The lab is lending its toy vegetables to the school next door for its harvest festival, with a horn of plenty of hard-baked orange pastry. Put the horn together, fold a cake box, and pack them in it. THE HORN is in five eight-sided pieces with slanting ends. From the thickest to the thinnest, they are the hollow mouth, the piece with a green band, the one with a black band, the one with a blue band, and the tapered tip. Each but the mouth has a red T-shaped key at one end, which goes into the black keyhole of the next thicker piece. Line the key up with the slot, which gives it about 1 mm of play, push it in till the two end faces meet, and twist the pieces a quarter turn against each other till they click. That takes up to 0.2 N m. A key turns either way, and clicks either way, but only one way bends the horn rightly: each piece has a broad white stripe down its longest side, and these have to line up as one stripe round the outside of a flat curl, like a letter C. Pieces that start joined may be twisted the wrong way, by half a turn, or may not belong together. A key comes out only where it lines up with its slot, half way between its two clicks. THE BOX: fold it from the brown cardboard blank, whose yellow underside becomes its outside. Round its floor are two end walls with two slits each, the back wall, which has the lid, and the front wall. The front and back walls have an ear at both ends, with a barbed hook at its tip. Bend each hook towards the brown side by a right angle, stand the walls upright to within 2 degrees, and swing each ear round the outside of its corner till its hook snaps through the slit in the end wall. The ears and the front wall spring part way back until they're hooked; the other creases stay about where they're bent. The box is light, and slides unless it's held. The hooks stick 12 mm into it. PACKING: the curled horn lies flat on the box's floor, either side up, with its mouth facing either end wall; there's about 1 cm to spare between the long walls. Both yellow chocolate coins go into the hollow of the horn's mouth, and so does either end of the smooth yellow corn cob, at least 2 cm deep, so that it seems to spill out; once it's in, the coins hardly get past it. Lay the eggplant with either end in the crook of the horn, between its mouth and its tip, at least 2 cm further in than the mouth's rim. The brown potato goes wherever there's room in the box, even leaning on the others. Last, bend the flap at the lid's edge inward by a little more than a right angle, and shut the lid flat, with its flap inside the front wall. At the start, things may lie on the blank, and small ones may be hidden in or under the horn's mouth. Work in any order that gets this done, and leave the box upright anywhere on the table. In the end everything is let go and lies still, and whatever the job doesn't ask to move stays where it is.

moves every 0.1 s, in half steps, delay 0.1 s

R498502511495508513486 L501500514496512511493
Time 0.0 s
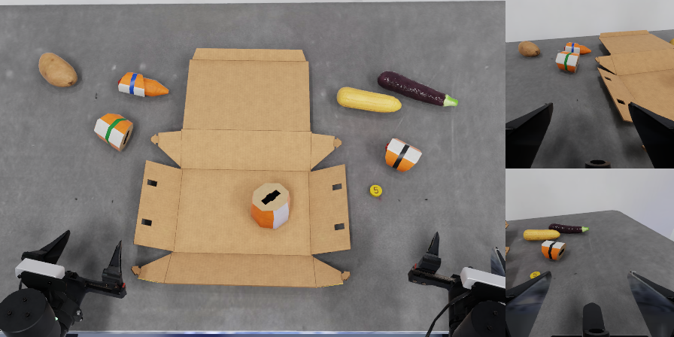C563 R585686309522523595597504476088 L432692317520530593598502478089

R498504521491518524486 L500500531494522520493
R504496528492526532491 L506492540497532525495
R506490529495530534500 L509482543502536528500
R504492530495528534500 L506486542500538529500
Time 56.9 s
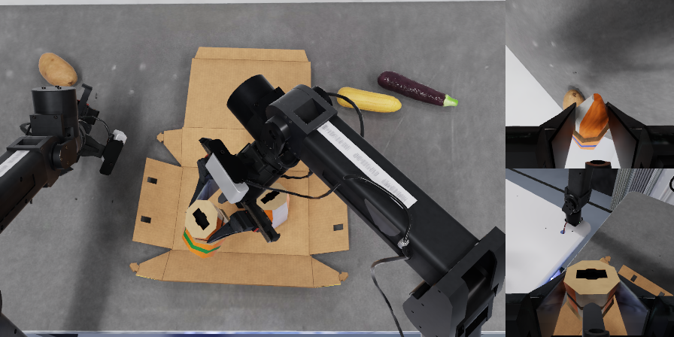C563 R480660307435563457443497582049 L416692375482571568457557430034

R505512497 L522462506525486460490
R504510499 L522460506525488460490
R504510499 L524456505524490458490
R504508499 L523456504524490456490
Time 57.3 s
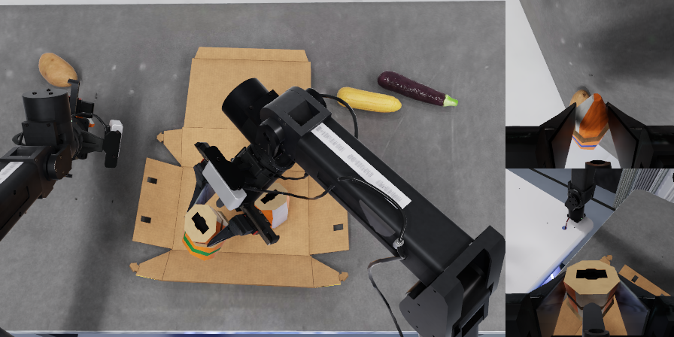C563 R480661306437564457441496581049 L420685375494563577481575437034

R504508499 L523454502522490457490
R502506500 L523454502520490457490
L522452500520492455490
L524452497520494455490
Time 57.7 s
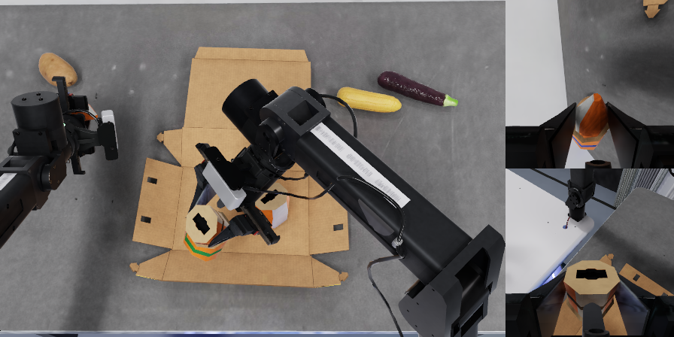C563 R480662306437565456441497581049 L424679374504555584504583445034

L525450495519496453490
L525450493517496454490
L525448491517498454490
L524448489515498454490
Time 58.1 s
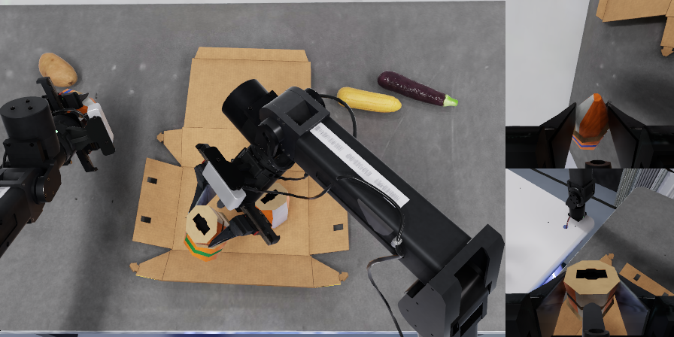C563 R480662306437565456441497581049 L428671372515545588528584453034

L526448487515500454490
L525446485515502454490
L525446481513504453490
L524446479513506453490
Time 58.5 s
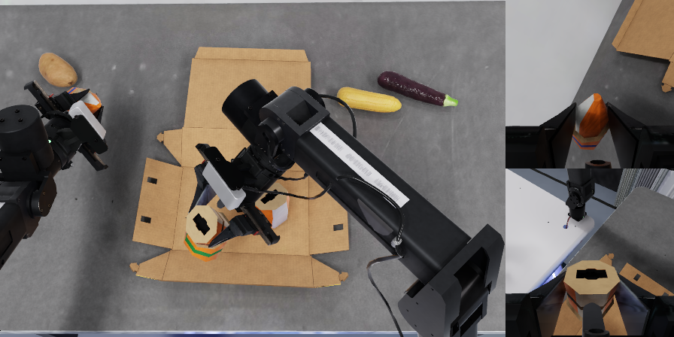C563 R480662306437565456441498581049 L432665370525534591547578458034

L526446476511506453490
L525448475509508453490
L525446471507510454490
L526448468507512454490
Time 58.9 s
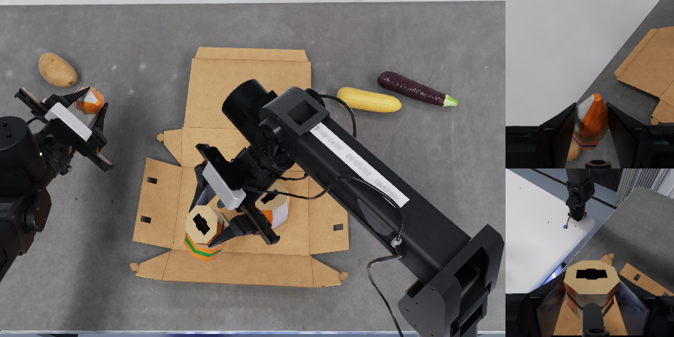C563 R480662306437565456441498581049 L437657365536522591565564459034

L525448464505514456490
L525450462505514456490
L524450458504516456490
L526450456502518457490
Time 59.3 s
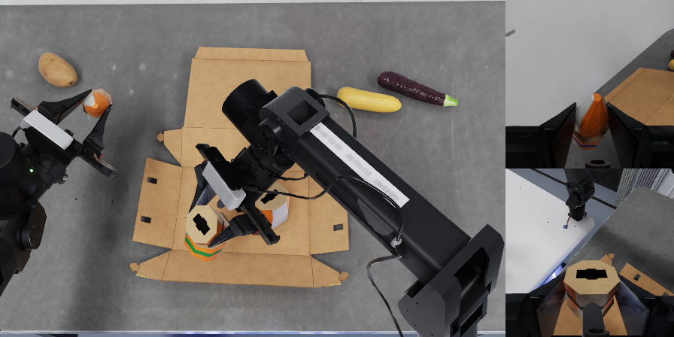C563 R480662306437565456441498581049 L442649357549507587577544453034

L525454452500520457490
L525456450498522460490
L526458446496524462490
L525460444496526462490
